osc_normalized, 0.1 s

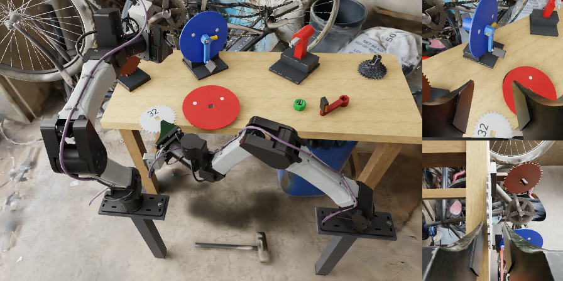R 248 272 553, 56 83 2, 0 -3 100, 28. L 369 260 788, 83 -48 -26, -50 -87 0, 59. Camera -410 -17 1332, 61 12 -78, 12 -99 -6

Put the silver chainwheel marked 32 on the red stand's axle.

[0.000, -0.002, 0.000, 0.000, 0.000, 0.000, 0.35, 0.000, 0.000, 0.000, 0.000, 0.000, 0.000, -0.38]
